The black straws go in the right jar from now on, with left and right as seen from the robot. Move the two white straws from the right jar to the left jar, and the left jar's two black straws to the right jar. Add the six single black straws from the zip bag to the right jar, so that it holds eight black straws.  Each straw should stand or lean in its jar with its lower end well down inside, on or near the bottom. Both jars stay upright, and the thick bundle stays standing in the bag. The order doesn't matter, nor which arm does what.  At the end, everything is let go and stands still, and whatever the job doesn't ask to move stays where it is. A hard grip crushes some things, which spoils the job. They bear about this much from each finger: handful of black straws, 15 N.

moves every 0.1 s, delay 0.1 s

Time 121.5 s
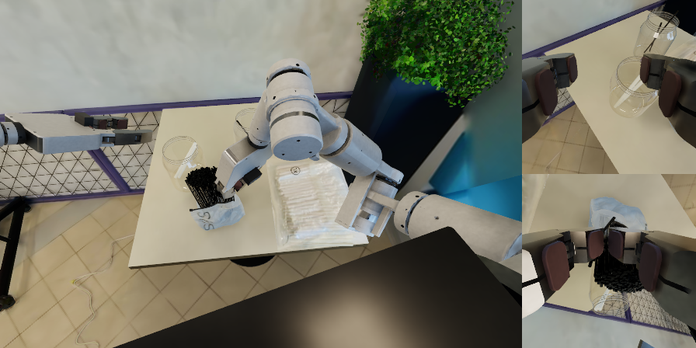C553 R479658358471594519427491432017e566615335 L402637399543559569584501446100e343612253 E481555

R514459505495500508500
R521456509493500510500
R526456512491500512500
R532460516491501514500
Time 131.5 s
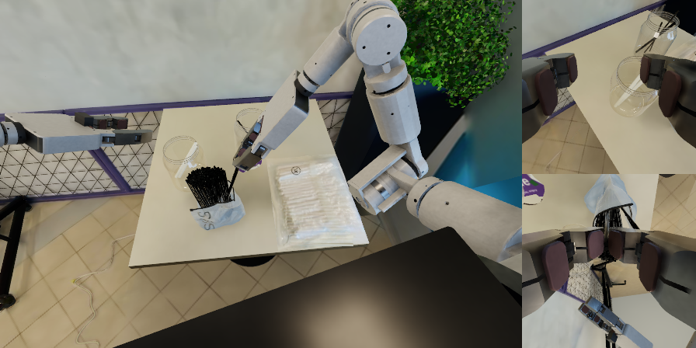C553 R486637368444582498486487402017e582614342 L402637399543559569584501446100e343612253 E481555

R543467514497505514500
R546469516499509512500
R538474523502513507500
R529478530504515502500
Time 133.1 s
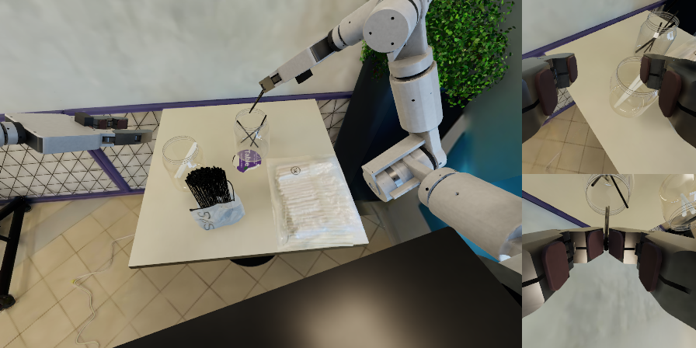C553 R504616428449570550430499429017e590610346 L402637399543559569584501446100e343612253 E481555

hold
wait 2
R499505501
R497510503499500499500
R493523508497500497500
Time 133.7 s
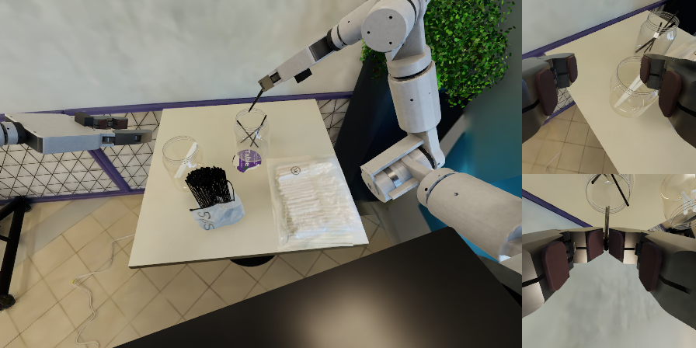C553 R504616429449570550430499429017e589610346 L402637399543559569584501446100e343612253 E481555

R489533512496500495500
R487543515495500494500
R485550517494500493500
R484550517493500493500
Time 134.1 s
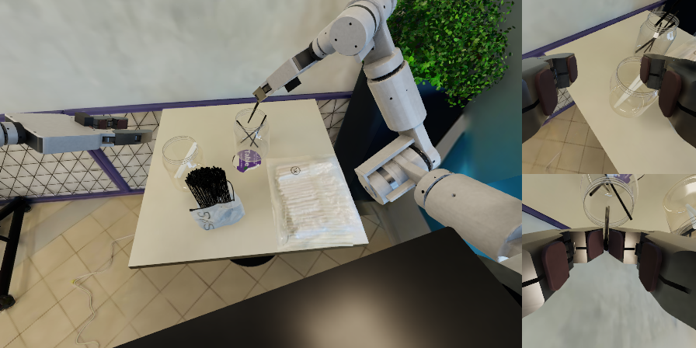C553 R499632434454577545430499429017e586609346 L402637399543559569584501446100e343612253 E481555

R484547516494500493500
R486539515495500494500e477488502
R487534512495500495500
R488526509495500496500
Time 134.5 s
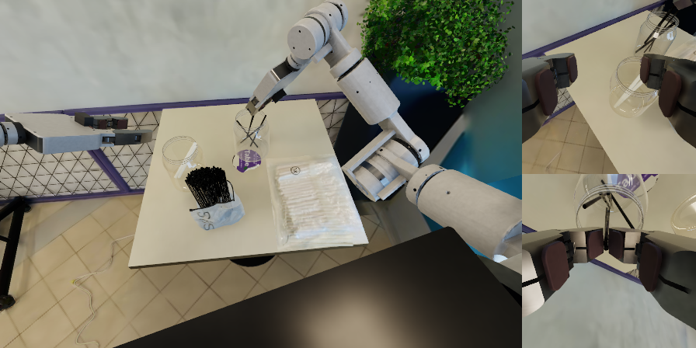C553 R493651441462584538430500429017e578605347 L402637399543559569584501446100e343612253 E481555

R492521508496500496500
R495513506
R497507503
R498503501
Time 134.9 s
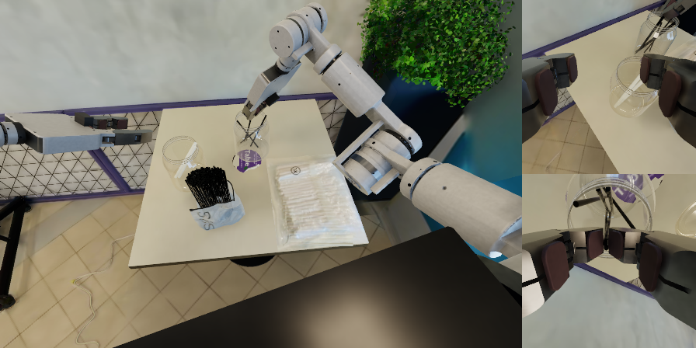C553 R490659444465587534430500429017e573600348 L402637399543559569584501446100e343612253 E481555

hold
hold
hold
hold
R501498500500500500529
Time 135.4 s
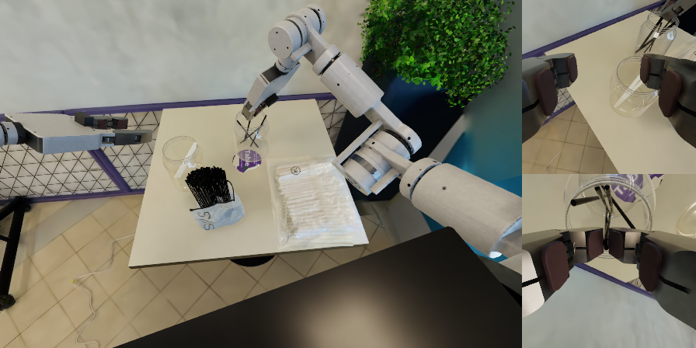C553 R490659444465587534430500429017e572600348 L402637399543559569584501446100e343612253 E481555

R501496500500500500529
R503486497500500500511
R504477495
R504470489502500502500
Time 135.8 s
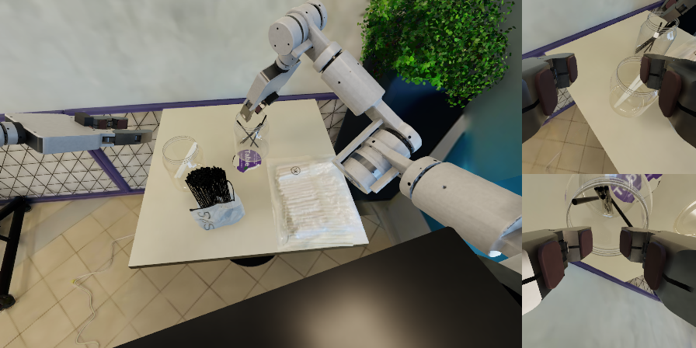C553 R490656443465588534430500428046e573600348 L402637399543559569584501446100e343612253 E481555

R505466482503500503500
R502471469503500502507
R499476459503500501507
R493487448501499499505
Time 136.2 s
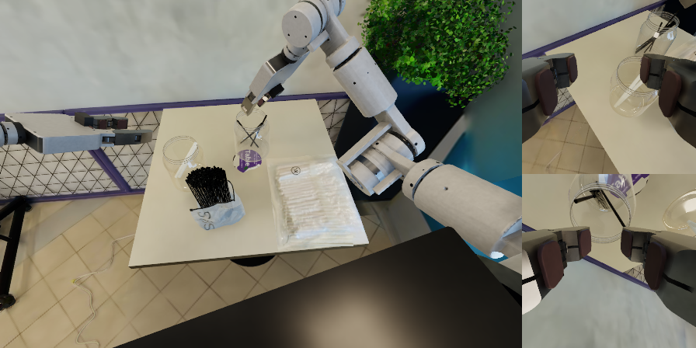C553 R492642433463585537430501429052e574602348 L402637399543559569584501446100e343612253 E481555

R489495441499499498500
R486498438499499497500
R485500437499498496500
R485500436498498496506
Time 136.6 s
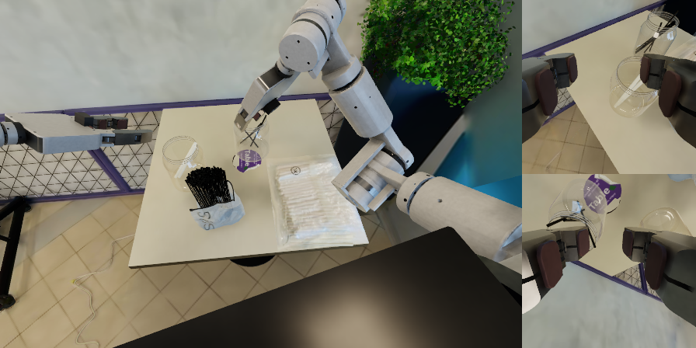C553 R489640412466586537430502429056e570608343 L402637399543559569584501446100e343612253 E481555

R485499437498499497506
R485499437499499497505
R485500436499498496500e477498487
R484499436498498496500e477494488
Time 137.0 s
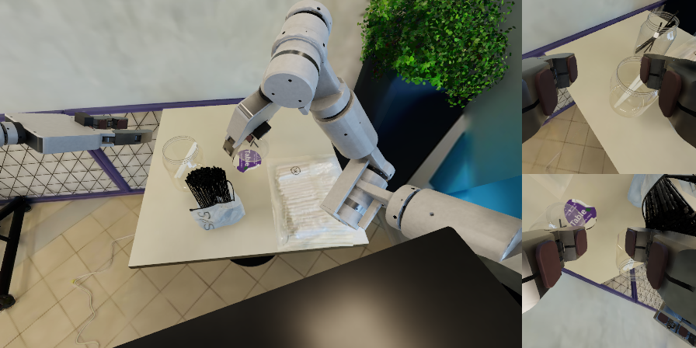C553 R483640382471590534431504428064e557610335 L402637399543559569584501446100e343612253 E481555

R487499438499498496500
R486501441499499497506
R486504444498499497506
R487510458499499497500e488496492
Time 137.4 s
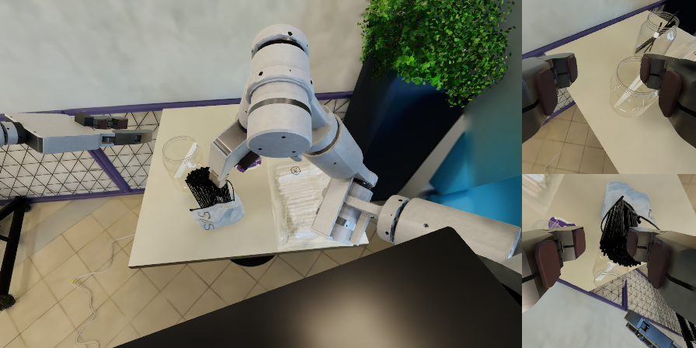C553 R477641357475592531432506427070e547609328 L402637399543559569584501446100e343612253 E481555

R488514470500498497500e497497498
R492517486
R494518496
R498514501
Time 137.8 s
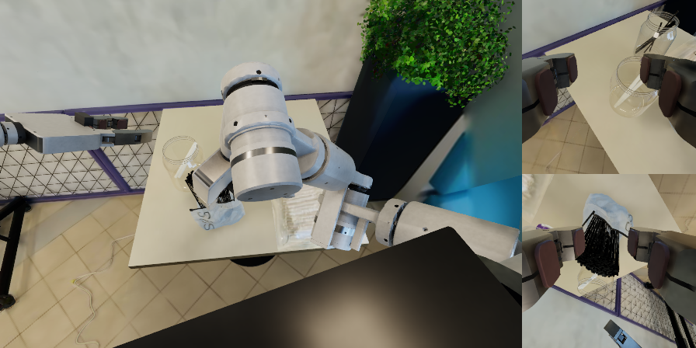C553 R472646346477593530434508426070e545608326 L402637399543559569584501446100e343612253 E481555

R499509502e509498510
R500504502e507495511
R501501503
hold
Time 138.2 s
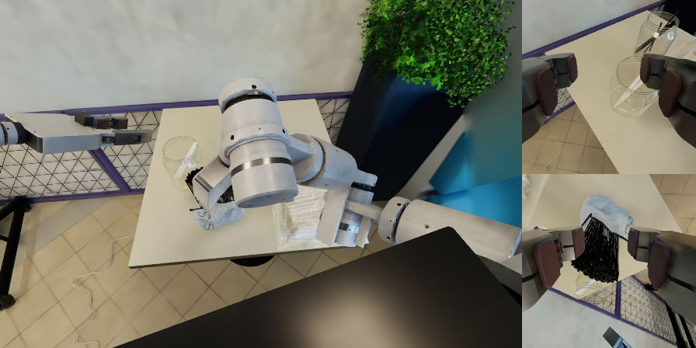C553 R472650347478593530434508426070e548609328 L402637399543559569584501446100e343612253 E481555

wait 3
R500501501
R500502501
R498505502499500500486
R497508503499500501486e508499507
R497512504500501501489e511500508
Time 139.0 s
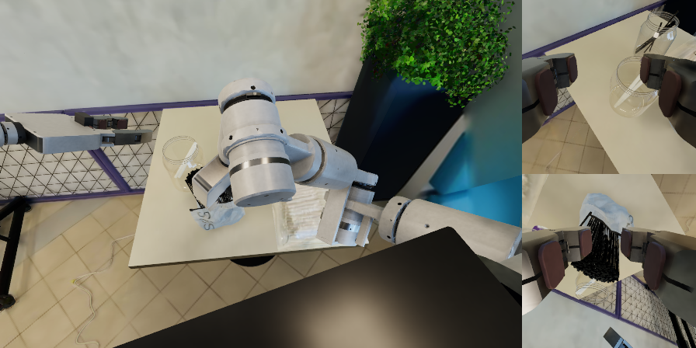C553 R471651347477593529433507426053e549609328 L402637399543559569584501446100e343612253 E481555

R498514506501500500486
R497515506
R497516506500500500492
R498514505500501500491
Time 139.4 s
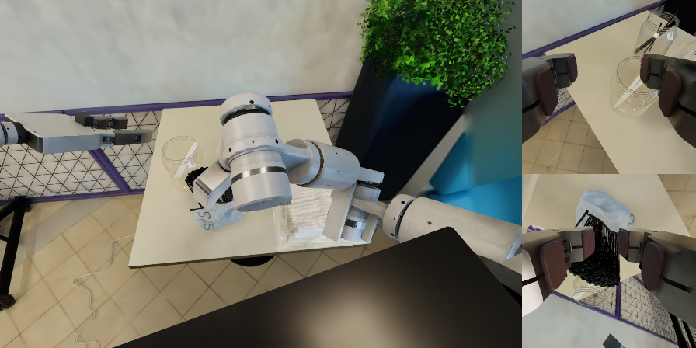C553 R470657350477592530433507426037e553611330 L402637399543559569584501446100e343612253 E481555

R499512504
R500508503e507499506
R502505503e507498507
R503502504500500500489
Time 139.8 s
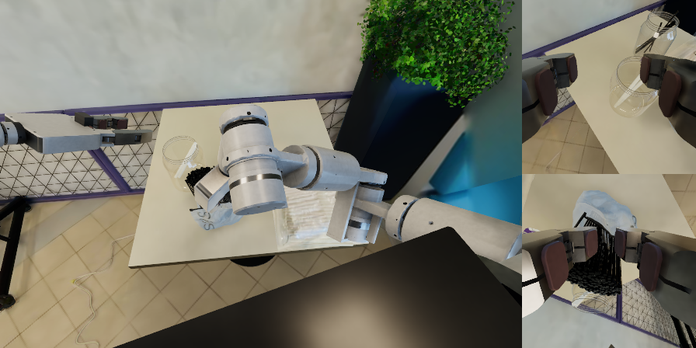C553 R469662351477593530433507426034e555612331 L402637399543559569584501446100e343612253 E481555

R502501502500500500489
R501500501500500500495
R500499500500500500493
hold
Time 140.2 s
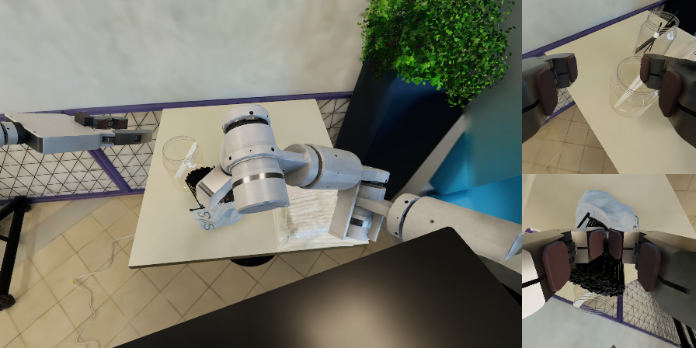C553 R470662352477593530433507426017e556612332 L402637399543559569584501446100e343612253 E481555

hold
hold
hold
hold
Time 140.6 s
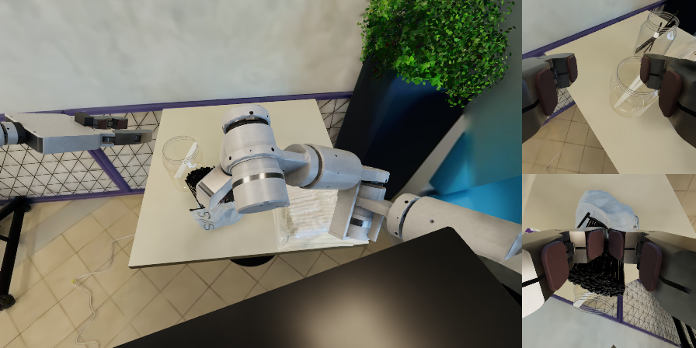C553 R470662352477593530433507426016e556612332 L402637399543559569584501446100e343612253 E481555

hold
R500498499
R501495499
R502486500499499501500
R503478500497499502500
R507467502495499505500
R509459503494499507500
